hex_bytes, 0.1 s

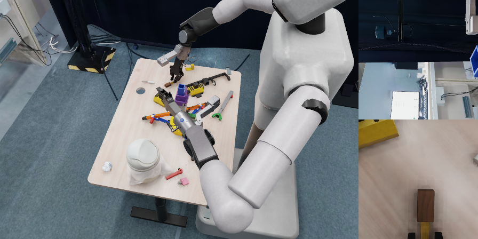R -27 1096 1082, -26 95 -19, -59 0 81, 19. L -68 782 709, -52 2 85, 7 100 2, 17. Camera 1121, 0 80 60, 100 0 0

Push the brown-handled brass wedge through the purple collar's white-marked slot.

7FF7FC82A800800800BF1800800800800800800BEA
